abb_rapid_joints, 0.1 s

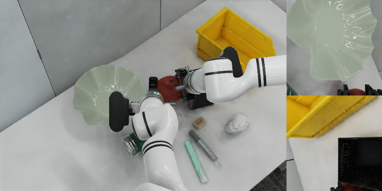R joints 76 124 -121 -34 -157 -67 350, 482 -66 74, 46 -17 -87, -82 30 -49, 55. L joints -53 -117 111 37 124 29 -249, 527 3 66, 52 -44 -73, 57 -45 69, 33. Camera 93 366 1011, 40 -30 -87, -61 -79 0
T_ROB_R: MoveAbsJ [75.9,124.3,-121.5,-33.9,-157.1,-67.1,349.9], vmax, fine, tool0;
T_ROB_R: g_MoveTo 55.2;
T_ROB_L: MoveAbsJ [-53.4,-117.1,111.1,37.5,124.0,28.9,-249.3], vmax, fine, tool0;
T_ROB_L: g_MoveTo 32.7;

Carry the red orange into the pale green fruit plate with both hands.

T_ROB_R: MoveAbsJ [75.1,120.4,-120.8,-43.8,-156.3,-73.9,350.2], vmax, fine, tool0;
T_ROB_R: g_MoveTo 54.7;
T_ROB_L: MoveAbsJ [-52.0,-112.8,114.0,48.2,128.6,34.7,-259.3], vmax, fine, tool0;
